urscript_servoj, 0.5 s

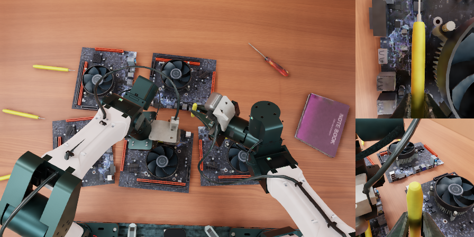R joints 15 84 32 22 -41 -19, 324 -46 155, 46 81 -36, 86 -50 -2, 10. L joints -26 108 63 -45 18 68, 266 66 36, -12 -29 -95, -99 6 11, 10. Camera 148 1 863, 21 0 -98, 4 -100 1
servoj([0.2704, 1.4577, 0.5626, 0.3917, -0.7171, -0.3312]) # right
rq_move(227) # right
servoj([-0.4518, 1.8779, 1.1022, -0.7894, 0.3209, 1.1808]) # left
rq_move(227) # left

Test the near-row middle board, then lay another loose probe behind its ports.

rq_move(255) # right
servoj([-0.4566, 1.9285, 1.1132, -0.7740, 0.3202, 1.1764]) # left
rq_move(255) # left
